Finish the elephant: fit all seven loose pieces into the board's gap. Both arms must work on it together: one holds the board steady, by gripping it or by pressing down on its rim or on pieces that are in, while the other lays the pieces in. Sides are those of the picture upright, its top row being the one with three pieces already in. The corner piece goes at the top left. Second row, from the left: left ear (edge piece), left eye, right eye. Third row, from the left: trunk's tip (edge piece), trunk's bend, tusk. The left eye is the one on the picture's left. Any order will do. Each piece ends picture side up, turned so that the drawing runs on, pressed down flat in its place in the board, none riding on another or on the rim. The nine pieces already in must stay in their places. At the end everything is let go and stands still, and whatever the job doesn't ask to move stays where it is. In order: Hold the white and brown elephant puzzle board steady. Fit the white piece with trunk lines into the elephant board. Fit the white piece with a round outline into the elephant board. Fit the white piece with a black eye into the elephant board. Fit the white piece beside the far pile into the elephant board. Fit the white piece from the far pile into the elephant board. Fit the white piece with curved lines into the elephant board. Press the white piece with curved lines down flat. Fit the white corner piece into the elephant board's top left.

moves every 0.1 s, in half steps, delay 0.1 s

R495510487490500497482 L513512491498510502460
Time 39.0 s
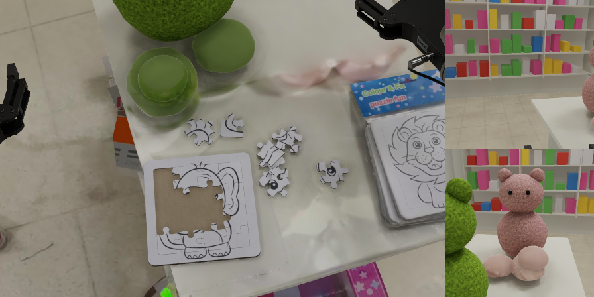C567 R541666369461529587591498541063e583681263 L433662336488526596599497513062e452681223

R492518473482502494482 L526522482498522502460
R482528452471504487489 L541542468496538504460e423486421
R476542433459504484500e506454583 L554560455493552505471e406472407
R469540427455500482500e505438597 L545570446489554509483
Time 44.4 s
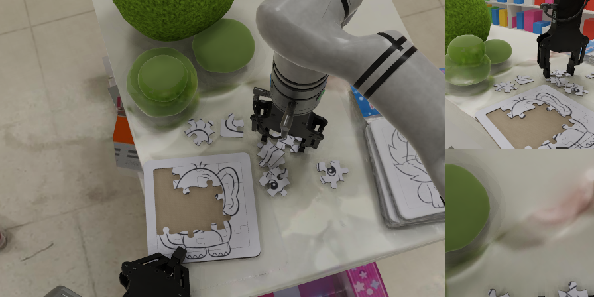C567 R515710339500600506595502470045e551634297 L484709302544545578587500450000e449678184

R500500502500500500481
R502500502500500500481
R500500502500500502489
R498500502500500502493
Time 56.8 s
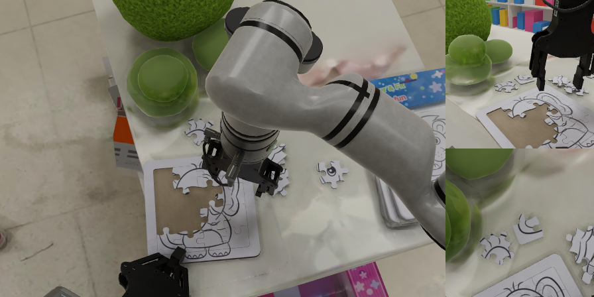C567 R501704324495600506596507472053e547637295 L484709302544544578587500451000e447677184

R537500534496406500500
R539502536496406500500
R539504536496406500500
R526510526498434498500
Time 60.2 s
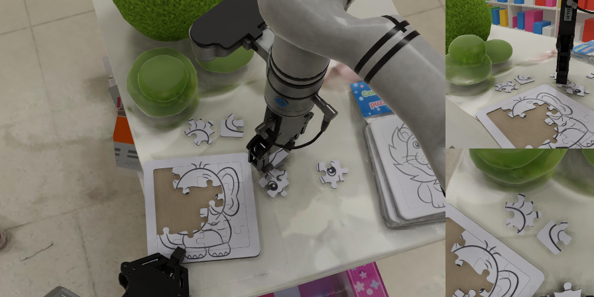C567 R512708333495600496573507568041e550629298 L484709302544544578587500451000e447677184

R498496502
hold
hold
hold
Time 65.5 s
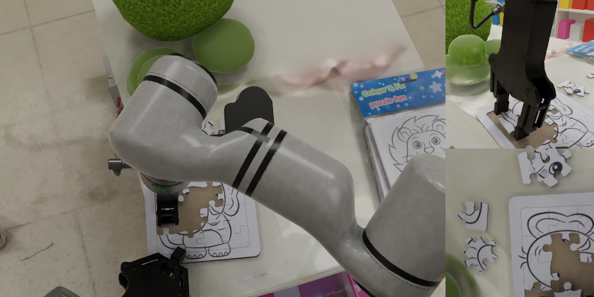C567 R478708319491599513507513401041e530630283 L484709302544544578587500451000e447677184

R498502502500496502490
R498502500500496502504
R504504500
R504502500500502498490e496492496
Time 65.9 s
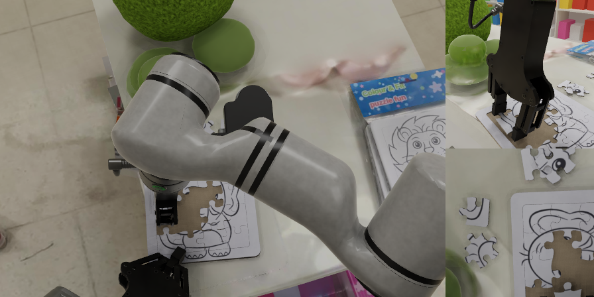C567 R477708319490599513509514401041e531631283 L484709302544544578587500451000e447677184

R504502502e494492495
R500500502500500500504
hold
R502502500498500500490
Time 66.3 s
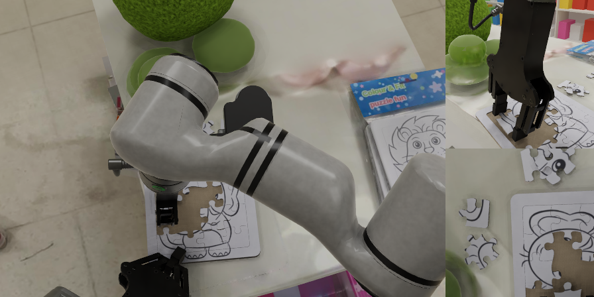C567 R477708319490599513508514401041e530630283 L484709302544544578587500451000e447677184

hold
R498498502500500500504
hold
R498500500500500500490
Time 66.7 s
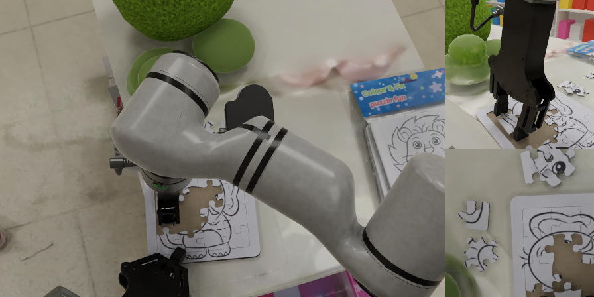C567 R477709319491599512508513401041e530630283 L484709302544544578587500451000e447677184

hold
hold
R500500498500500500514
R500500500500500500507
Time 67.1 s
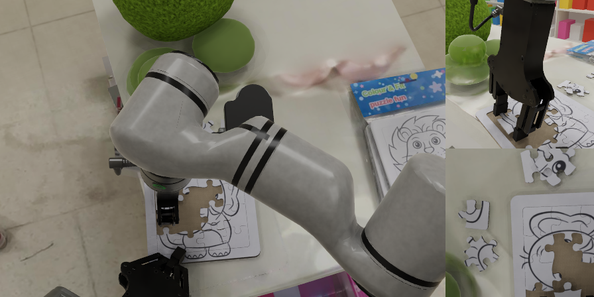C567 R477708319490599512508513401043e530630283 L484709302544544578587500451000e447677184

R504502500
hold
hold
hold
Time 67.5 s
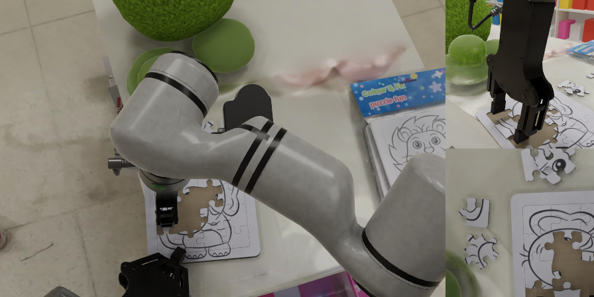C567 R477708319490599512508513401048e530630283 L484709302544544578587500451000e447677184

hold
R500494500
R500486500
R518478504
R536474505498498498500
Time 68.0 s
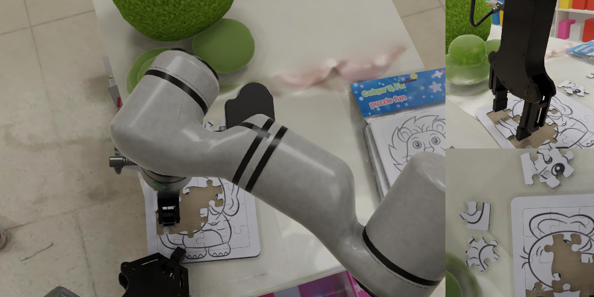C567 R478707319491599512508513401048e531630284 L484709302544544578587500451000e447677184

R575490515494498495500
R595498519494498495500
R610504522493500493500
R609502520493498493500
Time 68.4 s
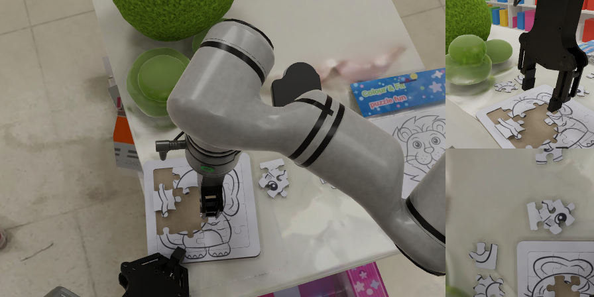C567 R493704321493599509511509401048e542637291 L484709302544544578587500451000e447677184

R607502520493498493500
R607502520493498493500
R607506520493500493500
R605510520494500495500
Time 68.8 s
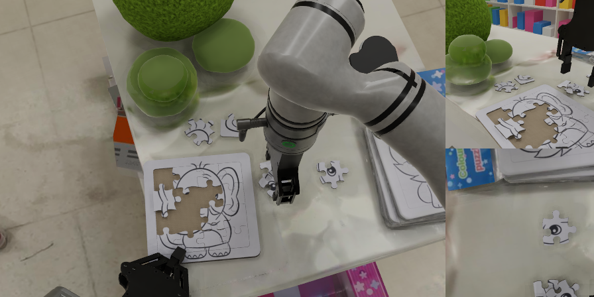C567 R514705325498600503513503401048e555642297 L484709302544544578587500451000e447677184

R579516513496500498500
R553518509496500498500e545504508
R524510504e524496506
R508502505
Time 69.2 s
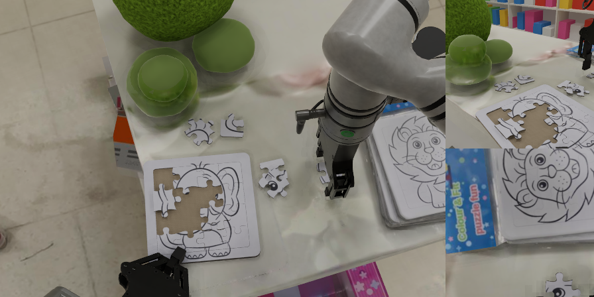C567 R528708327501600500514500401048e566645299 L484709302544544578587500451000e447677184

hold
hold
R480490498502500502460
R462480494502500502460
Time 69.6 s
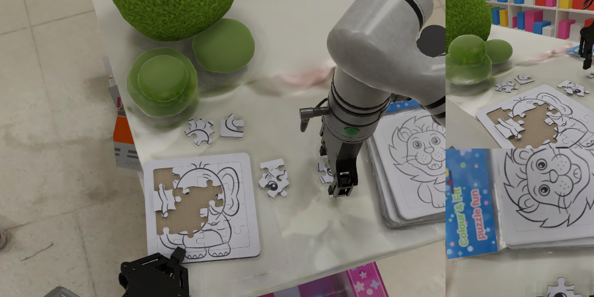C567 R529707327500600500514500401041e566644299 L484709302544544578587500451000e447677184

R427480487504498504467
R403486483505498507486
R391494482505498509500
R393498482505498507500
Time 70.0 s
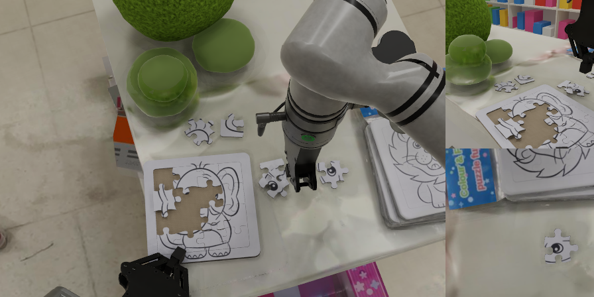C567 R514705325497600503513503401000e557641297 L484709302544544578587500451000e447677184

R393500480505498507500
R393502480505498507500
R395510480505498507500
R393514480505498507500
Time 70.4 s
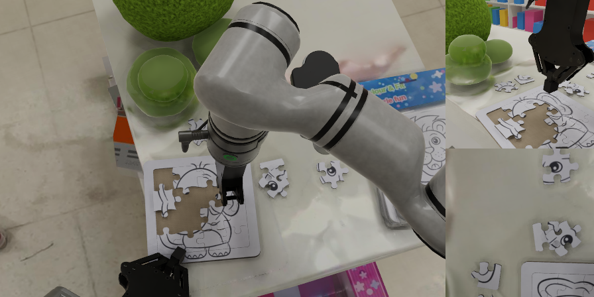C567 R493706322492600506513507401000e543636292 L484709302544544578587500451000e447677184

R419516482506498505500
R445514487
R475516492
R488512495e496504496
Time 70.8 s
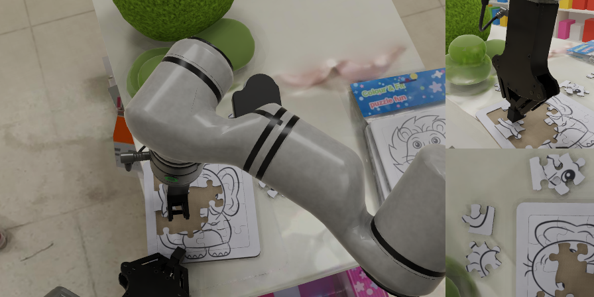C567 R479709320490599509513510401000e532630285 L484709302544544578587500451000e447677184

R498508498e506510505
R500504500e507510507
hold
Re506506505
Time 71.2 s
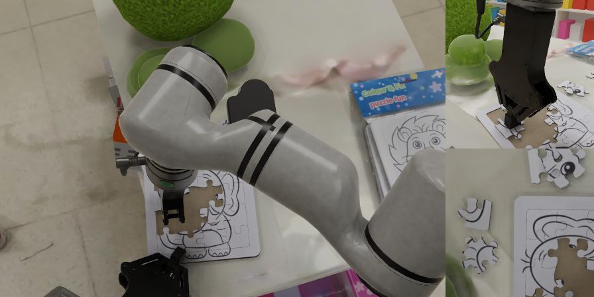C567 R478711319490599509513511401000e531629284 L484709302544544578587500451000e447677184

R502502500e507506507
R502500500500502500500e507506507
R504500500
hold
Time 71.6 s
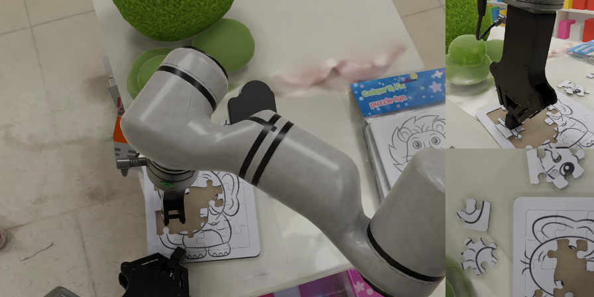C567 R478711319490599509513511401000e531630284 L484709302544544578587500451000e447677184

hold
R502502500
hold
hold
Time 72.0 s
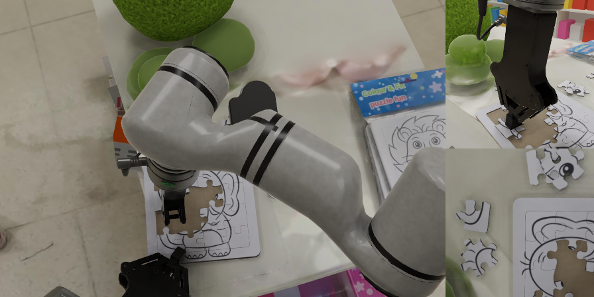C567 R478711319490599509513511401000e531630284 L484709302544544578587500451000e447677184

R500500500
hold
R500498500
hold
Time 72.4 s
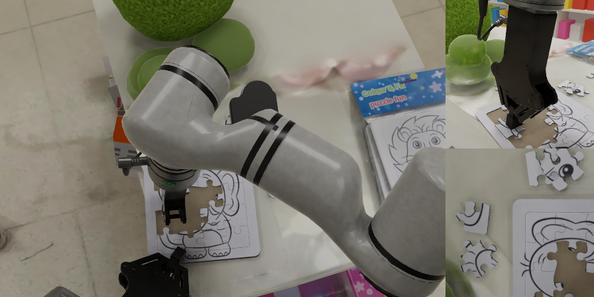C567 R479711319490599509512510401000e532630284 L484709302544544578587500451000e447677184

R500492500
R500486500
R522486502496500498500
R546488504494502495500
R589488510491502489500
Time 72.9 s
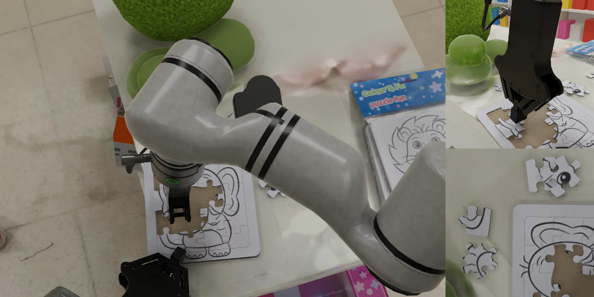C567 R482709319491599508513509401000e534630286 L484709302544544578587500451000e447677184

R623484513487500485500
R601486513489502489500
R566492508495502493500
R528496503
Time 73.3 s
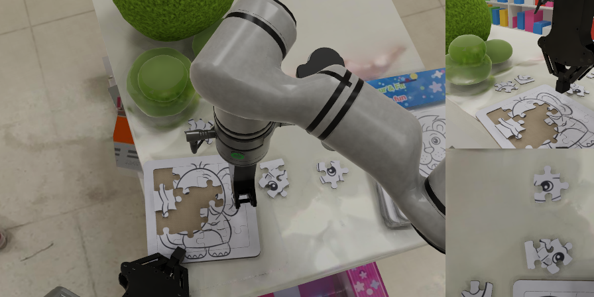C567 R501706321500600501513501401000e544634294 L484709302544544578587500451000e447677184

R510500503
hold
hold
R484494499
R468490497502500504500
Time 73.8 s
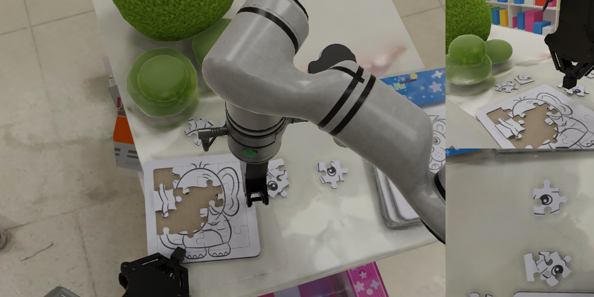C567 R503706321501600500513500401000e545634294 L484709302544544578587500451000e447677184

R434492494507500509500
R416502492509500511500
R409510489509498513500
R411516490509500513500
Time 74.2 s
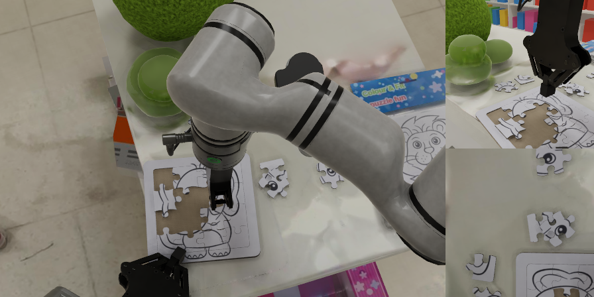C567 R491706321495600505512506401000e539631291 L484709302544544578587500451000e447677184

R433518490505500509500
R455518490504498504500
R476514494
R490512495
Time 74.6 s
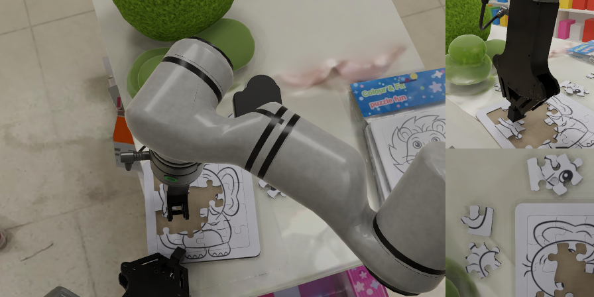C567 R479709320490599509512510401000e532629285 L484709302544544578587500451000e447677184

R496508498
R498506500
R500504500
hold
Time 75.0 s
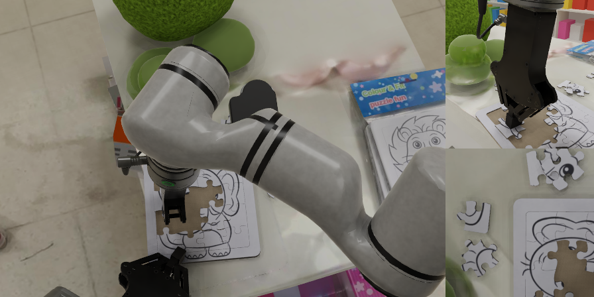C567 R479711320490599509512510401000e531630284 L484709302544544578587500451000e447677184

hold
R502502498500502500500
hold
R504502500
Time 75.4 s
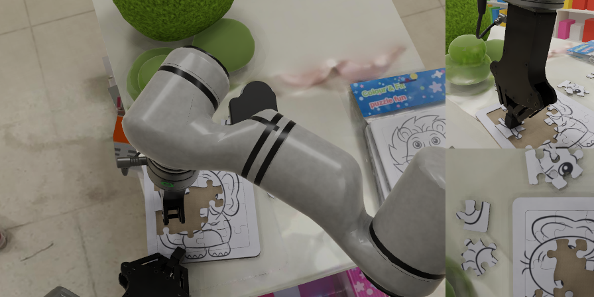C567 R478711319489599509512511401000e532630284 L484709302544544578587500451000e447677184

hold
R500502500
R500502500
R500500500
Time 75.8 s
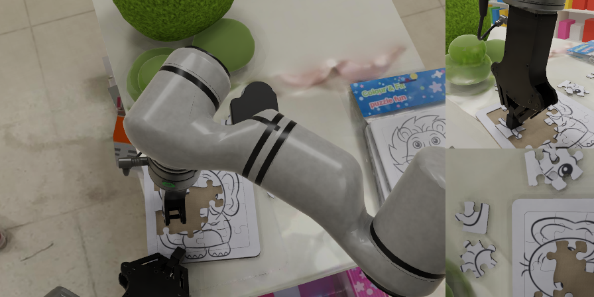C567 R479711319489599509512510401000e532630285 L484709302544544578587500451000e447677184

R500500500
R500498500
hold
R500498500
R500492500
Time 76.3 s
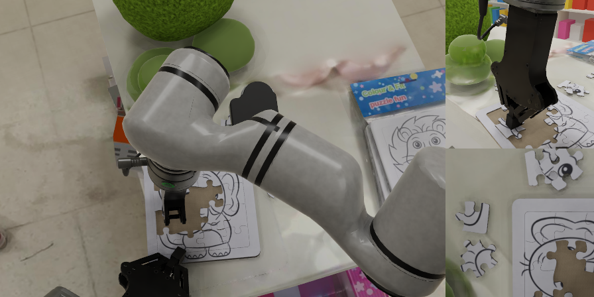C567 R479711319490599509512511401000e532630285 L484709302544544578587500451000e447677184

R500486500
R524484502496500498500
R544486504494500495500
R589488510491502489500
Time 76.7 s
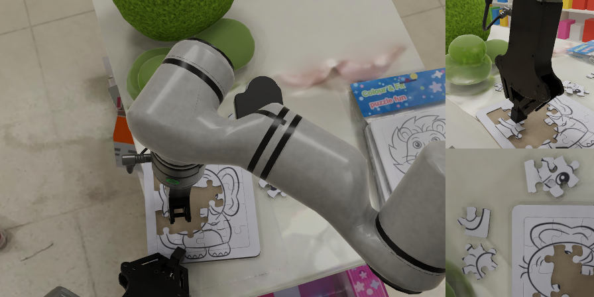C567 R482709319491599508512509401000e534631287 L484709302544544578587500451000e447677184

R621482511487502485500
R601486513489502487500
R565490510495502493500
R528494503e523498514
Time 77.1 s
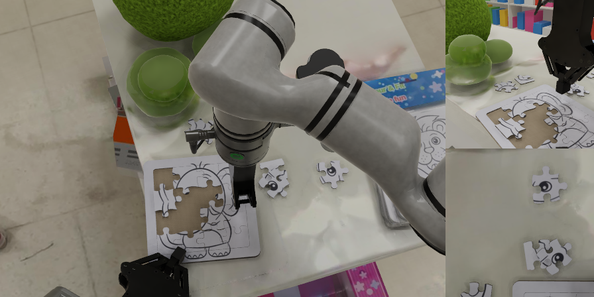C567 R501706321500600501512501401000e544634294 L484709302544544578587500451000e447677184

R512498503
R498498502
hold
hold
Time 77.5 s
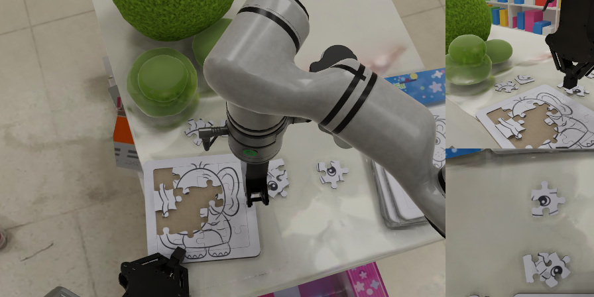C567 R504706321501600500512500401000e546633295 L484709302544544578587500451000e447677184

hold
R484494501
R468490499504500504500
R436492494507498509500
R419502490507498511500
R409510489509498511500
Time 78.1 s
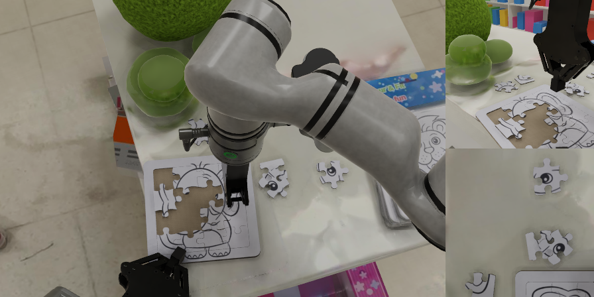C567 R495705321497600503511504401000e542632293 L484709302544544578587500451000e447677184

R409514489509498511500
R431516490507498509500
R455518492503498506500
R480518494
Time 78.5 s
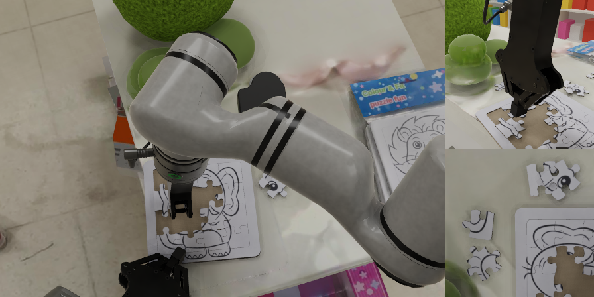C567 R480708320490599509511510401000e533629286 L484709302544544578587500451000e447677184

R492512495
R496508498
R500508500
hold
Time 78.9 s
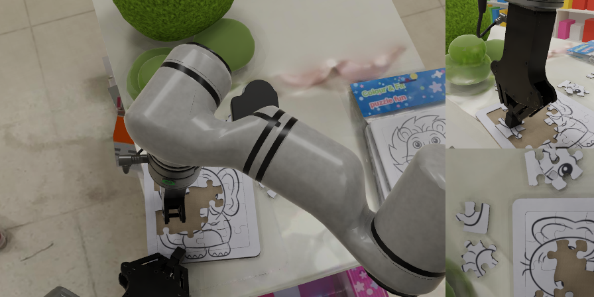C567 R478711320489599509511510401000e532630285 L484709302544544578587500451000e447677184

R500500498500500500500
R502500498
R504502500500502498500
hold
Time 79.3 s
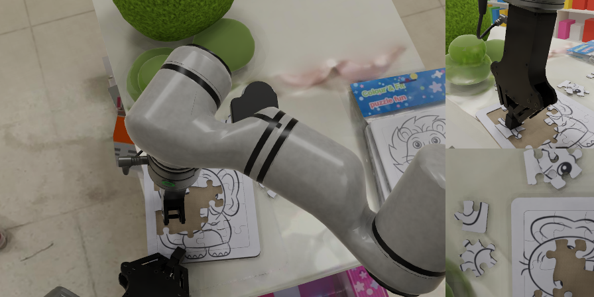C567 R478711319489599509511510401000e532630285 L484709302544544578587500451000e447677184

hold
hold
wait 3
R500498498
hold
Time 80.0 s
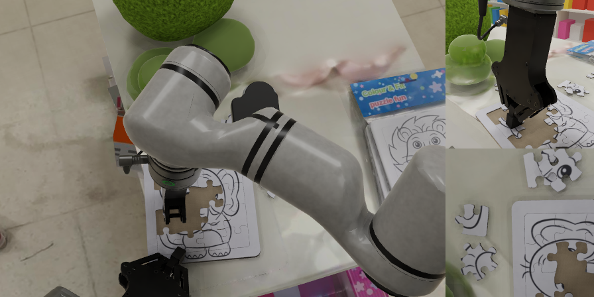C567 R479711320490599509510510401000e532629285 L484709302544544578587500451000e447677184

R500492500
R500488500
R524486502498500498500
R546486504494500495500
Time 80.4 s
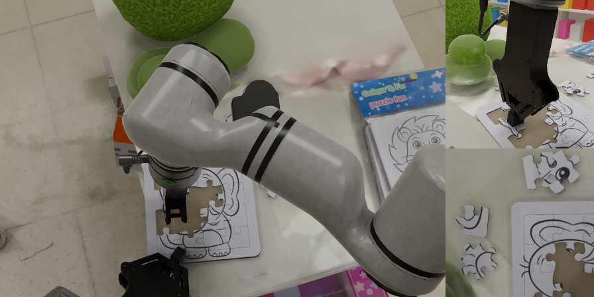C567 R479710319490599509511510401000e533630286 L484709302544544578587500451000e447677184

R595488513491502489500
R623482515489502485500
R603486514491502487500
R565490510493502491500
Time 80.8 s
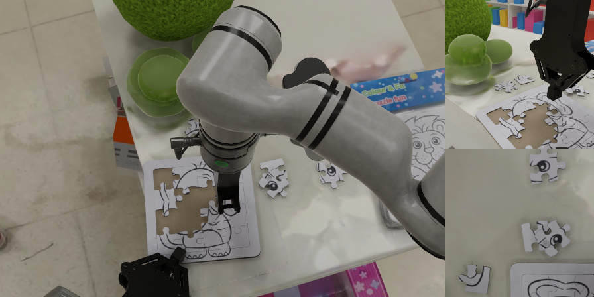C567 R498707320498600502511502401000e543633293 L484709302544544578587500451000e447677184

R530496505
R512498503
hold
hold
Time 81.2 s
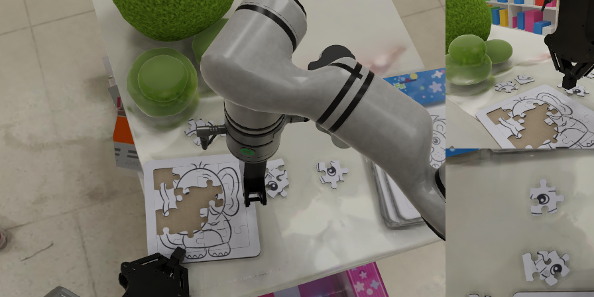C567 R503706321501600500511500401000e546633295 L484709302544544578587500451000e447677184

hold
R518494506502500500540
R533490509502498500540
R563494516500498500535
R582500522500498500515
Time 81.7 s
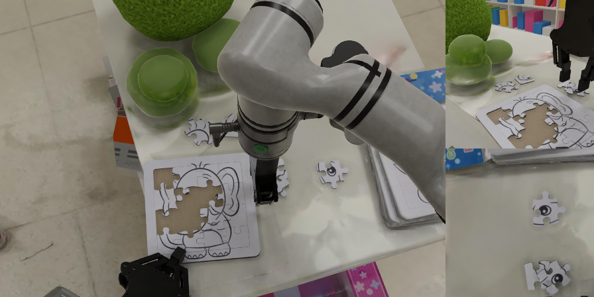C567 R508704322500600500512500401036e551635297 L484709302544544578587500451000e447677184

R592508525500498500505
R590510522
R569514516
R545518512
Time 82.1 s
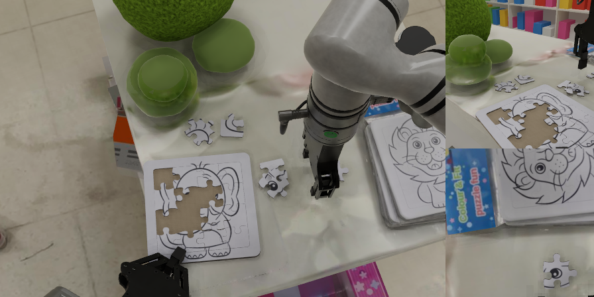C567 R525706326500600500514500401045e565640300 L484709302544544578587500451000e447677184

R520512506
R506504503
hold
hold
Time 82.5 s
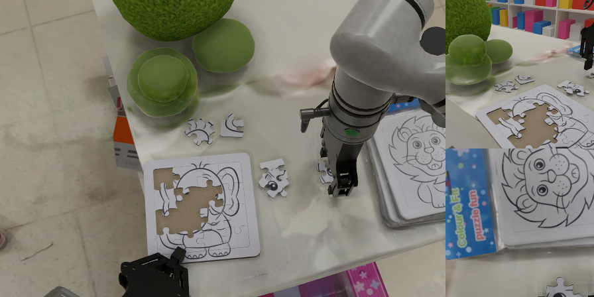C567 R529708327500600500513500401045e569642300 L484709302544544578587500451000e447677184

R500508502
R500516502
R500516500
R500512498
R500508498
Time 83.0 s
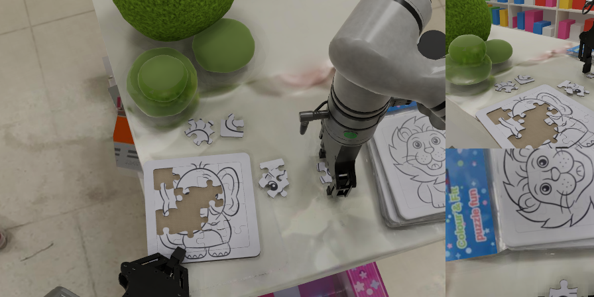C567 R529710328500600501513500401045e569643300 L484709302544544578587500451000e447677184

R500506498
hold
R500504500e504490504
R500504500498498500481e504490504
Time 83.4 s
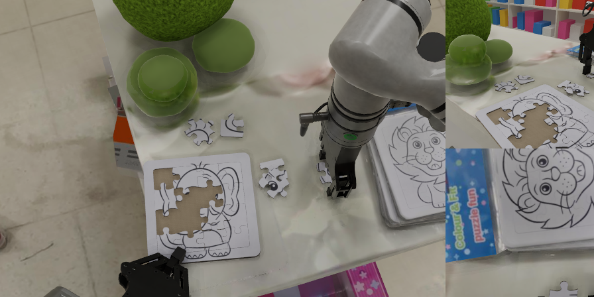C567 R529711328500600501513501401045e570643300 L484709302544544578587500451000e447677184

R500504500498500500481
R500504496498500498488
R500502496500502498493
R500500496500500500493
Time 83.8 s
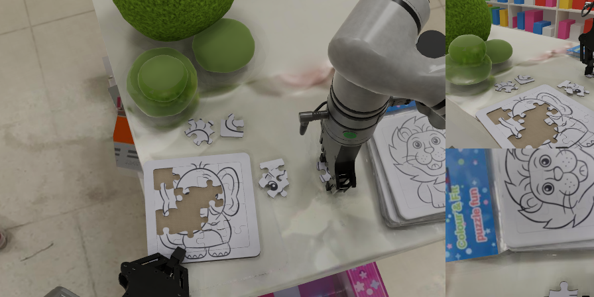C567 R529711328500600500514500401033e570642300 L484709302544544578587500451000e447677184

R500500498500500500494
R500496498498500500504
R500490498498500500490
R500484500
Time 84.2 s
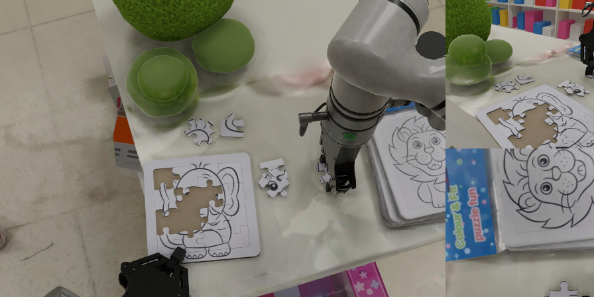C567 R529710328501600500514500401033e570642300 L484709302544544578587500451000e447677184

R498480502500500500504
R498488500
R498494500502500500490
hold
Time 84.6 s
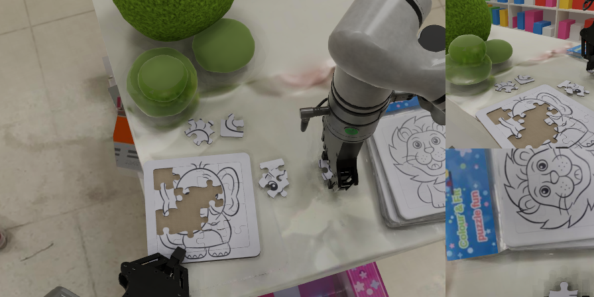C567 R529708328501600500514500401033e569641301 L484709302544544578587500451000e447677184

R500500500500500500504
hold
R500500500500500500490
hold
